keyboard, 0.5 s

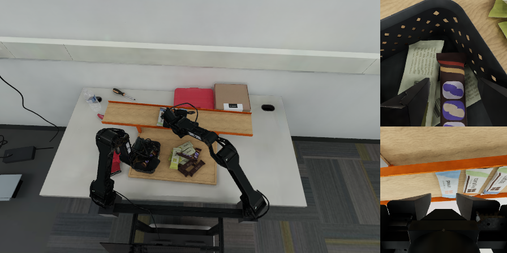R -19 990 602, 10 76 64, -98 -3 19, 45. L -205 1142 465, 32 85 41, 79 0 -61, 49. Camera 1213, 2 86 50, 100 -3 0

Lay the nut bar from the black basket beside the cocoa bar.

R> d11 f21 s40 k3 e6 j3 x1 L> a1 f6 s1 x35
